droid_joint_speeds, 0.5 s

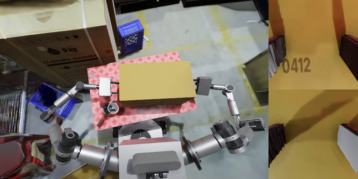R joints 94 -49 -82 -64 133 79 41, 402 -391 145, 25 93 -27, -76 2 -65, 71. L joints 54 53 -52 -84 -128 46 -100, 410 164 146, 0 -94 -35, 100 -2 3, 72. Camera 103 65 1116, 28 -2 -96, -7 -100 0

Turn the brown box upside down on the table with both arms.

[0.03, 0.00, -0.02, 0.03, 0.00, 0.02, -0.01, 0.00, -0.01, 0.02, 0.01, 0.04, -0.01, 0.02, 0.01, 0.00]
